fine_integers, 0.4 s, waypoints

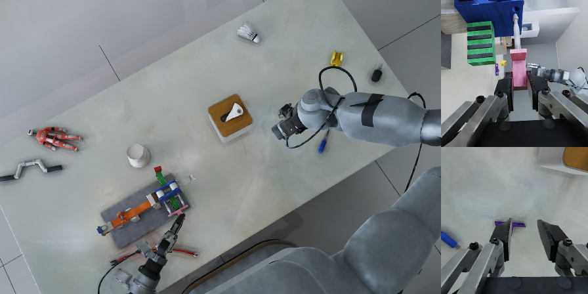R 399 -363 123, 28 -2 -96, 94 19 27, 35. L 284 52 124, 53 -85 0, 0 0 100, 16. Camera 143 0 1365, 21 -12 -97, -48 -88 0
39871,-36322,12279,18541,22310,2397,3460,28372,5162,12424,15226,4358,4380,1572

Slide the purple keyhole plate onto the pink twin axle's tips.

41449,-41265,9681,20694,21140,-1646,3558,28363,5155,12431,15231,4370,4378,0
